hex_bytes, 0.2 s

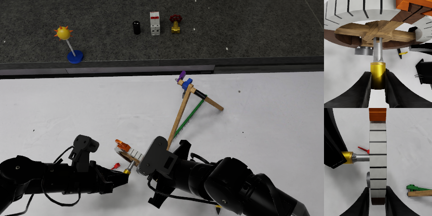R -21 535 128, -56 77 31, 48 0 88, 14. L -100 549 108, 75 64 16, 65 -67 -36, 16. Camera 710, 0 88 48, 100 0 0

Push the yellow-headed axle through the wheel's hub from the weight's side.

7FB8027FF800800800FFF85F7FC839800800800FFF
